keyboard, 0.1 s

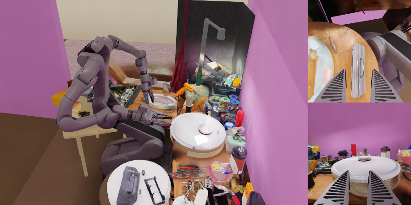R 98 1076 1362, 99 13 -12, -13 6 -99, 54. L -32 1251 1827, 20 92 -33, -50 -19 -85, 74. Camera 1370, 0 56 83, 100 0 0

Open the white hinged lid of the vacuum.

R> d4 f3 s1 L> x1
